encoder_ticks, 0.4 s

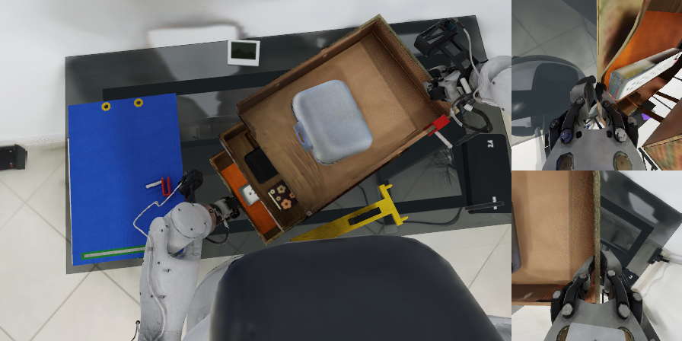R joints 49 -21 -50 -96 9 -6 51, 487 -368 284, 40 21 -89, 46 -89 0, 9. L joints -85 89 103 -102 49 31 -63, 315 67 17, 27 -47 -84, 40 -74 54, 0. Camera 185 28 1056, 20 -2 -98, -11 -99 0
2602,1805,1481,952,2153,1980,2631,9,1081,3064,3222,889,2601,2405,1335,0

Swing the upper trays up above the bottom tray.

2629,1821,1500,810,2160,2096,2641,0,1081,3064,3222,889,2601,2405,1335,0
